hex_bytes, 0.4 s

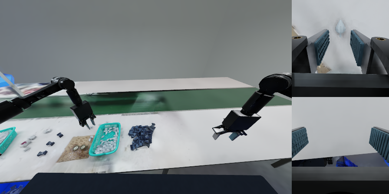R 445 467 272, -1 100 2, 100 1 -5, 84. L -430 525 414, 0 100 0, 46 0 89, 33. Base. Camera 559, 0 54 84, 100 1 0

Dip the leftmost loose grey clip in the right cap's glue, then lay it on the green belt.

8008008008008008000008048008A78027FF7D69F4800800800
